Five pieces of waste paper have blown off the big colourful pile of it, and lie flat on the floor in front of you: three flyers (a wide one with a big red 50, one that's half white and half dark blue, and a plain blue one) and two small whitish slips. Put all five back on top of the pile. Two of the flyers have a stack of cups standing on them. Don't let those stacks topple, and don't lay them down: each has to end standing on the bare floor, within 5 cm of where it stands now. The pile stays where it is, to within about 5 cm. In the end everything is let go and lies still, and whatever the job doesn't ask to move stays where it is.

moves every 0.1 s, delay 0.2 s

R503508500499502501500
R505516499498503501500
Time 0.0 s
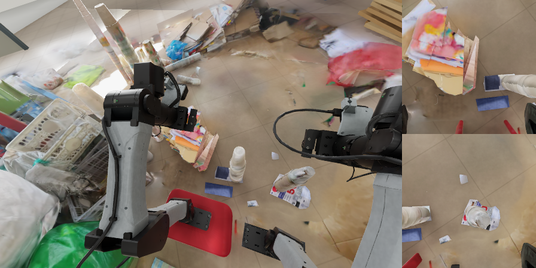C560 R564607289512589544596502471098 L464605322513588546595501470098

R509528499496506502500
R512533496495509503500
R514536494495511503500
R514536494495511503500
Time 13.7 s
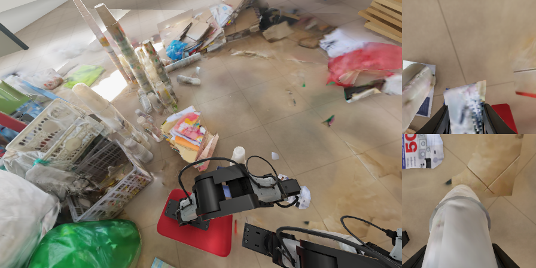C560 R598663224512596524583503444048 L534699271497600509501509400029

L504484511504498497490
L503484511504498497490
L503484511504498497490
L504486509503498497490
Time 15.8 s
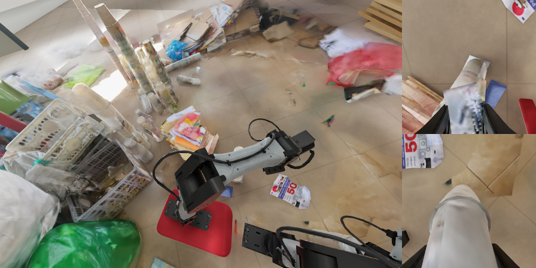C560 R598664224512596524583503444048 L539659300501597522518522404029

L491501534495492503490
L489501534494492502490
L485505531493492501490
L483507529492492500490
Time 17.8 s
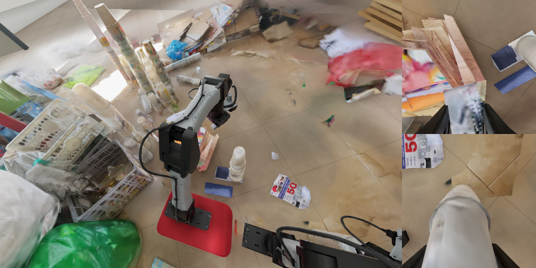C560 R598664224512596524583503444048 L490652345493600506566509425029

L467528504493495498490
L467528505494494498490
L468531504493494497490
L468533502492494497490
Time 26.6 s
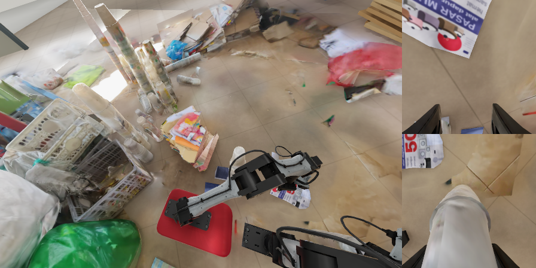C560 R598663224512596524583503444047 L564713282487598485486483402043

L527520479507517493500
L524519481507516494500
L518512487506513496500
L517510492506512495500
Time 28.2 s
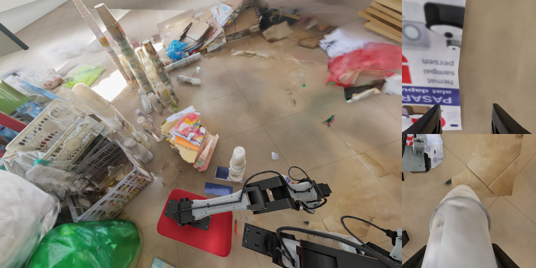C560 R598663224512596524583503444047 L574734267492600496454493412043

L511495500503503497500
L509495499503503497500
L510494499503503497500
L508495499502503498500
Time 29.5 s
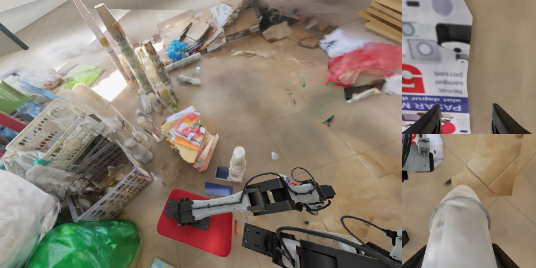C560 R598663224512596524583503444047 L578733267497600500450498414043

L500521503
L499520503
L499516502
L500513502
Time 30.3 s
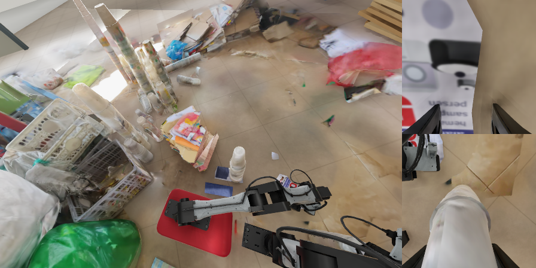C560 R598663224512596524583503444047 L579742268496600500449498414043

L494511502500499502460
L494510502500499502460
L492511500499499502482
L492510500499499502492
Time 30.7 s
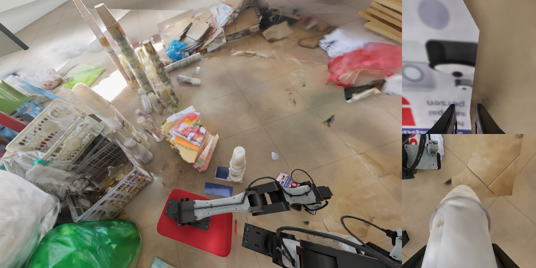C560 R598663224512596524583503444047 L581742268497600501449500414018

L491510500499500503492
L491510499499500503492
L492503498
L493496498
L493483498
L493470499
L495450499
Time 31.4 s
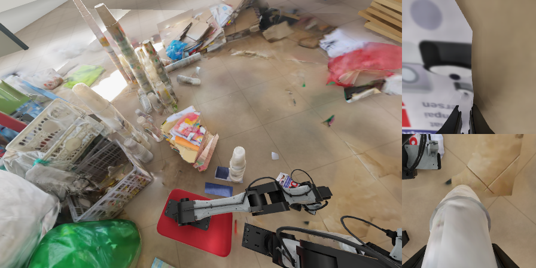C560 R598663224512596524583503444047 L581743268497600501449500414008

L503429500
L516409501500500494492
L529416503501500489492
L530433503501500488492
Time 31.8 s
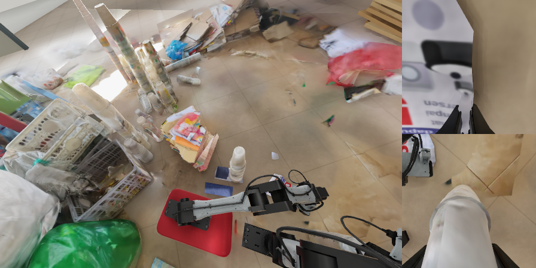C560 R598663224512596524583503444047 L572740267486599500450493414008

L521433502500500492492
L512424501500500495492
L518428502500500492492
L530434504501500487492
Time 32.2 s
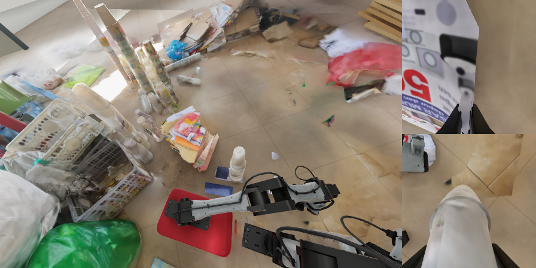C560 R598663224512596524583503444047 L573725267486599500450493414008

L527423504501500487492
L518414509500501490492
L520421510501501489492
L527433510501501485492
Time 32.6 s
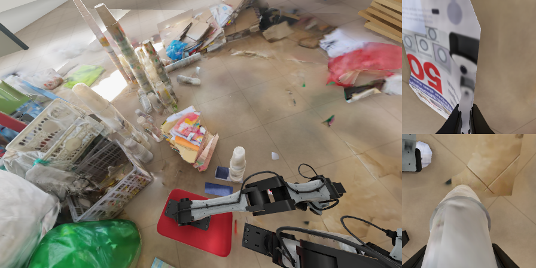C560 R598663224512596524583503444047 L572715267484599500450491414008

L520428514501501487492
L507424523501502491492
L510430521501502490492
L511424529501502487492
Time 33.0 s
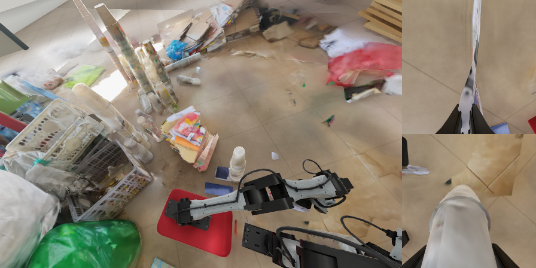C560 R598663224512596524583503444047 L572705269484599499449491415008

L506427529502503488492
L502430530502503489492
L502437526502502490492
L500446521502502492492
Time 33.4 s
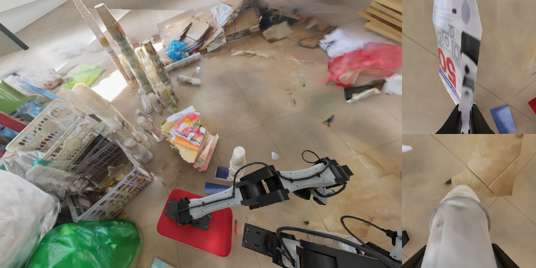C560 R598663224512596524583503444047 L570694277485599499448491415008

L504456513502502492492
L509459508503502491492
L510459505503501490492
L510459505503501490492
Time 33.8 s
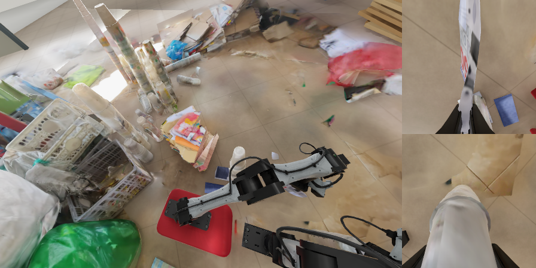C560 R598663224512596524583503444047 L568690282485599498447490416008

L510459505503501491492
L508460505503500491492
L509464505503500492492
L507471504502500493492
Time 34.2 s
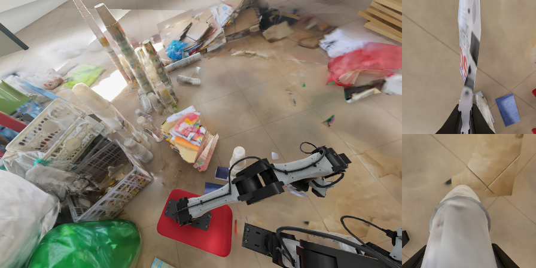C560 R598663224512596524583503444047 L568688282486599498446491416008

L505482503501500496492
L502492502
L501498502
hold
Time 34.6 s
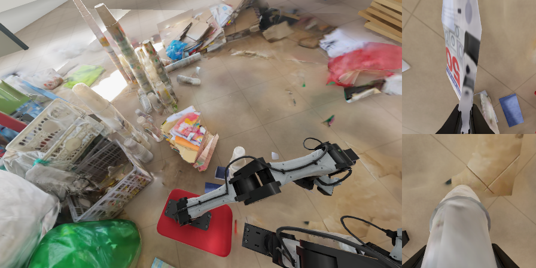C560 R598663224512596524583503444047 L571680283492600500445496416008

hold
hold
L500502500
L499503500
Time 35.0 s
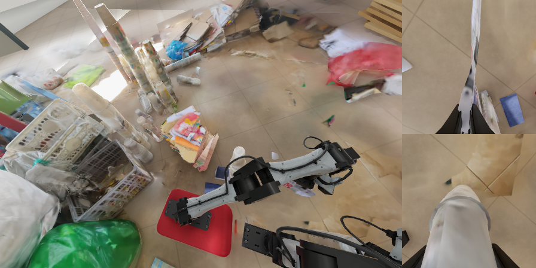C560 R598663224512596524583503444047 L571679283493600500445496416008

L499504500
L499504500
L499504499
L499504500
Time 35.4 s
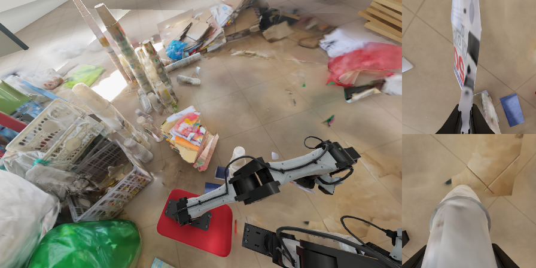C560 R598663224512596524583503444047 L571678283493600500445497416008

L499504500
L499504500
L499504500
L499504500
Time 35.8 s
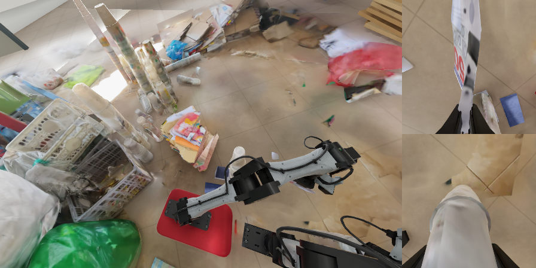C560 R598663224512596524583503444047 L571678283493600500445497416008

L499504499
L499504499
L498504499
L499504499
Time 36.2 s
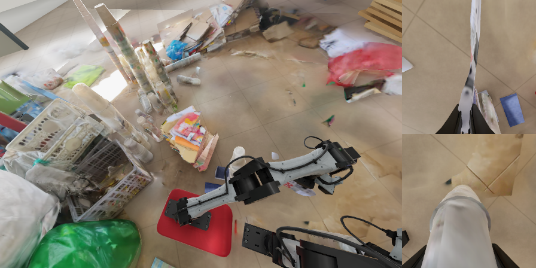C560 R598663224512596524583503444047 L571678284493600500445497416008

L498504499
L498503499
L498503499
L498503499
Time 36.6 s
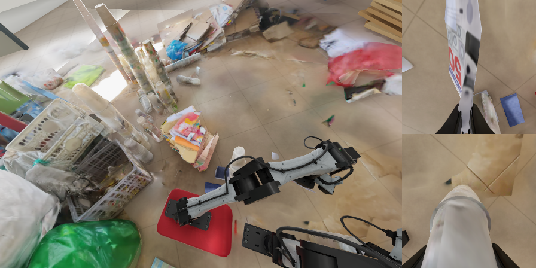C560 R598663224512596524583503444047 L571678284493600500445497416008

L499503499
L499502500
L499502500
hold
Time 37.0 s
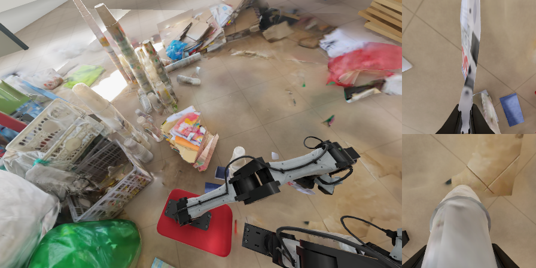C560 R598663224512596524583503444047 L571678283493600500445496416008

hold
hold
hold
hold
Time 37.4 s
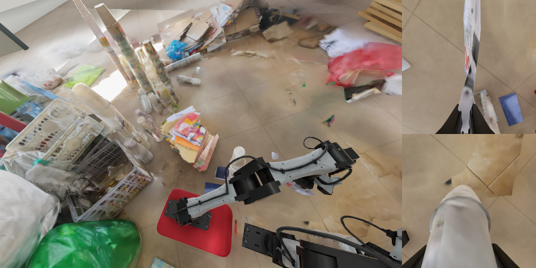C560 R598663224512596524583503444047 L570679283492600500446496416008

hold
hold
R496500512 L493492511
R492500523 L486486522
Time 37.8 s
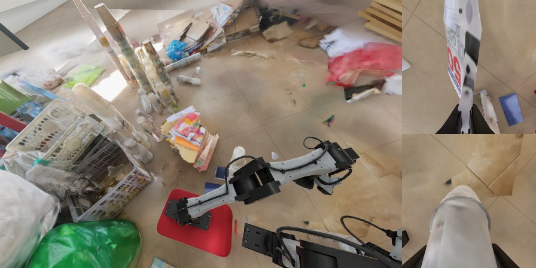C560 R598663224512596524583503444047 L570679283492600500446496416008

R488500532 L482477532501500500492
R486501536 L481468536
R486503536500504501490 L483460535503502496492
R485503534500505502490 L485456532503502495492
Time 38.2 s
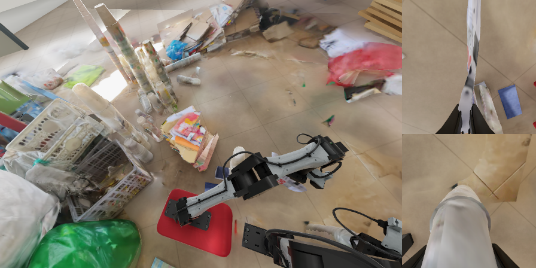C560 R596663231512596524585503447047 L565681290487599498447491415008

R485503534499506502490 L484456531504502495492
R485503534499506501490 L484458532504502494492
R486504533499507501490 L483458531504502494492
R485504532499507502490 L479459531504501495492
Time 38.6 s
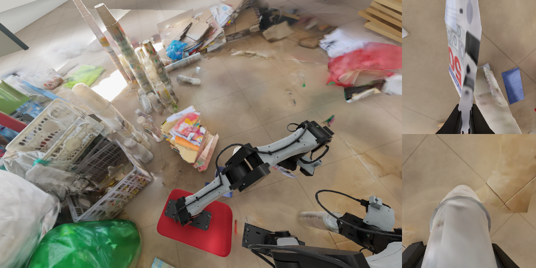C560 R591663244511596525586503449047 L558675301485599498448490415008

R486504533499507502490 L477461531504500496492
R486504532499507501490 L476464529503500496492
R487503532499507500490 L475465529504500496492
R486503532498508501490 L474465529504500496492
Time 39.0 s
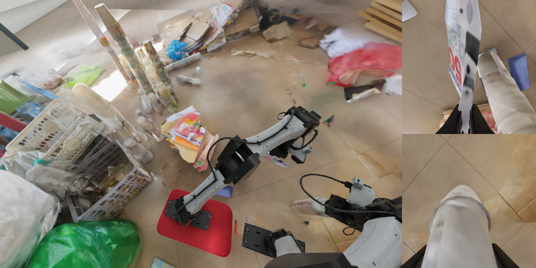C560 R587663257511596525586504449047 L550669311486599499449492414008

R487504531498508501490 L474465527504500497492
R490503531498508500490 L473465527504499497492
R492503533498507500490 L473465527505498496492
R495500534499507499490 L474464528506498495492
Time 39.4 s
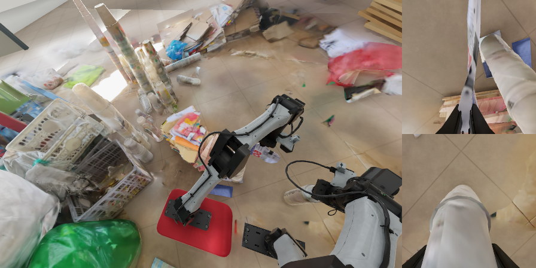C560 R581663269510596525586504449047 L540665321485599498452491413008

R498498534500507498490 L472462527507498495492
R499498532500507497490 L470465526506498496492
R499499529500506497490 L470468524505498496492
R501503521500505498490 L469470523505498497492
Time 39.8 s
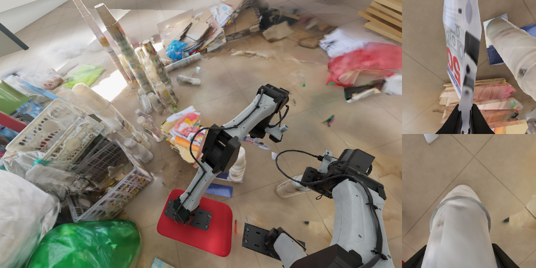C560 R576664278508597523585505448047 L532661329486599499456493411008

R504507514500505498490 L468470523506498497492
R506509509499504497490 L467469523506497497492
R505511505499503497490 L466469523507497496492
R503513501498503498490 L467470523507497496492
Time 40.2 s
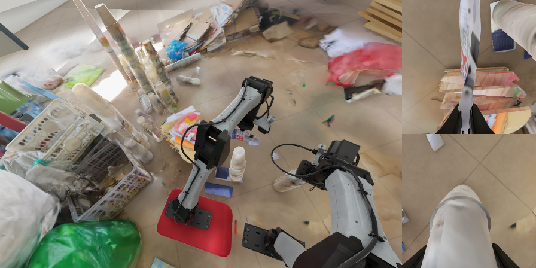C560 R575666285509597524584505446047 L520657339486599500460495408008

R501514498497502499490 L467470522507497496492
R499515496496502500490 L467471523508497496492
R499513496497501500490 L469471522508497496492
R500510497497501499539 L468471522508497496492
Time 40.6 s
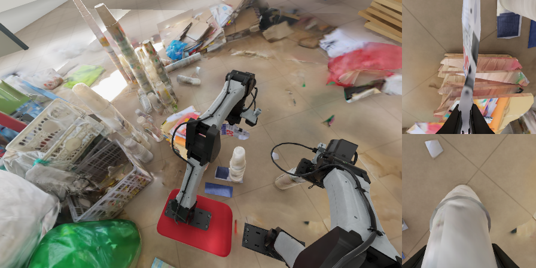C560 R576667287511596526583505445047 L510655345486599501465496406008

R499509497497501500539 L468471522509497496492
R500506497497501500524 L468471524510497496492
R500503497497501500500 L467469525511496495492
R500501497497501500500 L468469524511497495492
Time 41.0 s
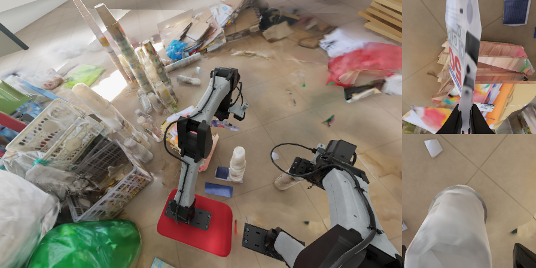C560 R576668287511596525583505445085 L496654353487599502472498404008

R500486498497501499500 L467468525512496495492
R501471500 L467467525512496495492
R505459505501501497500 L469466525513496495492
R503453509503498495500 L470469524513497496492
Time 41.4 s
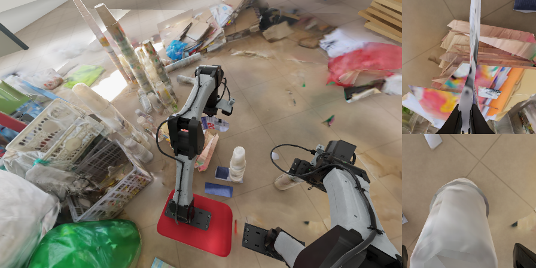C560 R574668285509597522583505444085 L485653359488599503477501403008

R497454509502496496500 L471473522511497496492
R493455509501493496500 L471474521511497496492
R496465509502494496500 L480476518510498496492
R488471511502491496500 L478482517509497495492
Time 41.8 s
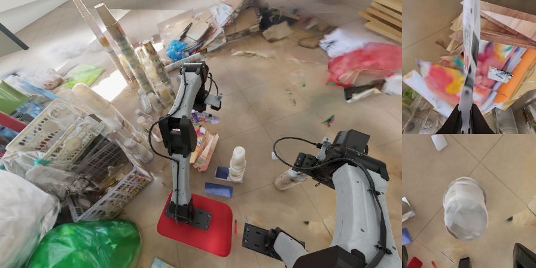C560 R573653285508597522584505446085 L471650367489599510484508402008

R477475511501487497500 L475483519509496495492
R472474512501485497500 L470485520509496495492
R470475514502485497500 L466490518508494495492
R467478515502486498500 L465497515506494494492
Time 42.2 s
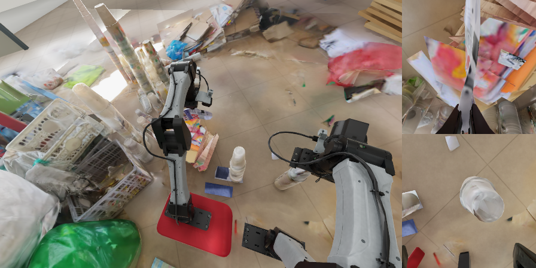C560 R567644288506597523589505455085 L461648371490598515490514401008

R467482515502487498500 L469501511504494494492
R466483514502488499500 L474507502500493494492
R465484513502489499500 L478511494497493493492
R466484513502490500500 L483514490496493493492
